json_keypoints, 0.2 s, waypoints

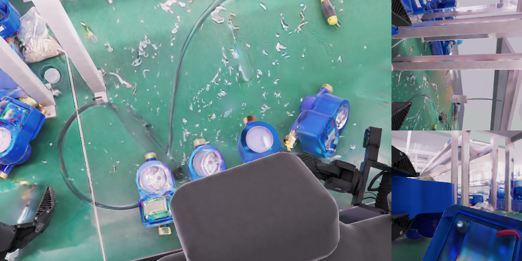R 213 -169 125, 52 85 -3, -1 -3 -100, 54. L 295 337 237, 84 -53 -7, -54 -84 -1, 108. Camera 68 56 1176, 23 -6 -97, -24 -97 0
{"right": {"points": [150.7, -271.3, 128.7, 213.8, -167.9, 161.8, 213.1, -170.3, 87.8]}, "left": {"points": [193.6, 400.6, 245.5, 260.5, 282.7, 236.3, 328.9, 390.6, 237.7]}}

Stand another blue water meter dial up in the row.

{"right": {"points": [136.9, -270.4, 114.1, 199.1, -167.6, 130.2, 198.5, -167.5, 96.8]}, "left": {"points": [193.6, 400.6, 245.5, 260.5, 282.6, 236.4, 329.0, 390.7, 237.8]}}
